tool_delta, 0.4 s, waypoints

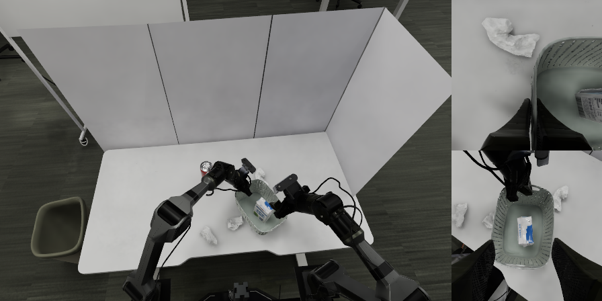R 168 799 348, -39 81 45, 76 1 65, 61. L 68 979 485, 40 91 13, 55 -12 -83, 2. Camera 1074, -2 82 57, 100 2 0

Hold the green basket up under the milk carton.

R495501496499497500501 L494499519501503500498
